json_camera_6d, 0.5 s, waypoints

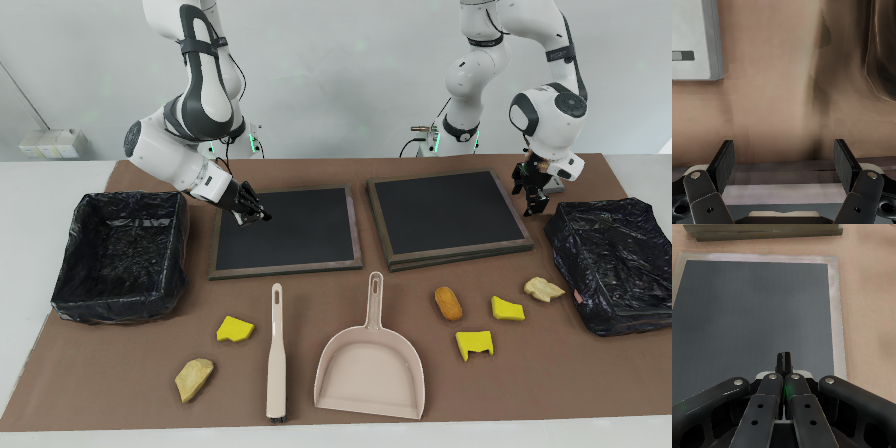R -172 -18 954, 61 41 68, 12 80 -59, 0. L 534 -57 1121, 6 60 80, 13 79 -60, 81. Camera 889, 0 -60 -80
{"right": {"position": [-0.172, -0.018, 0.954], "rotation": [0.781, -0.446, -0.437, 0.124, 0.796, -0.592], "gripper": 0.000}, "left": {"position": [0.534, -0.057, 1.121], "rotation": [0.990, -0.138, 0.026, 0.126, 0.789, -0.601], "gripper": 0.081}}

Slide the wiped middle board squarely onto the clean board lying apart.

{"right": {"position": [-0.172, -0.018, 0.954], "rotation": [0.781, -0.446, -0.437, 0.123, 0.797, -0.592], "gripper": 0.000}, "left": {"position": [0.523, -0.063, 1.123], "rotation": [0.990, -0.135, 0.046, 0.136, 0.792, -0.595], "gripper": 0.080}}
